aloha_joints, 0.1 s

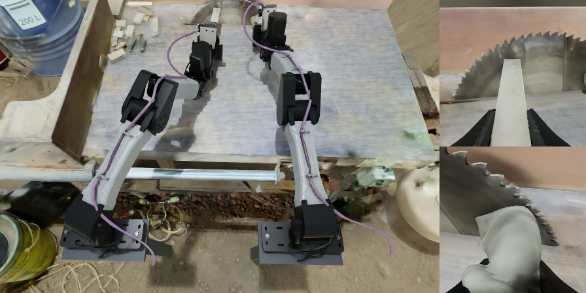R joints 4 175 147 7 -5 -2, 751 -189 28, 92 14 -36, 15 -99 0, 33. L joints -24 169 120 49 -16 0, 677 -3 64, 99 -14 1, -14 -99 -1, 23. Camera -63 -41 726, 41 0 -91, 2 -100 0
[-0.418, 2.948, 2.095, 0.857, -0.286, 0.006, 0.26, 0.064, 3.049, 2.563, 0.119, -0.079, -0.029, 0.36]

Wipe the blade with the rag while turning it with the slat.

[-0.387, 2.949, 2.150, 0.850, -0.267, 0.014, 0.00, 0.064, 3.049, 2.563, 0.119, -0.079, -0.029, 0.00]
